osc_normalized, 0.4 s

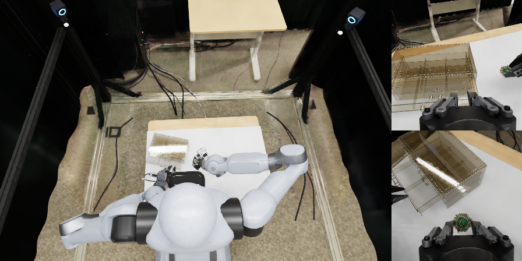R 383 -41 112, 39 30 -87, 60 -80 -1, 33. L 357 91 127, 72 -26 -65, -34 -94 0, 19. Camera -95 -13 1429, 47 -3 -88, -5 -100 0

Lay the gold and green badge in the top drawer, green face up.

[-0.071, 0.186, 0.100, -0.049, 0.114, -0.329, 0.51, -0.039, 0.554, -0.085, -0.016, -0.060, -0.160, 0.56]
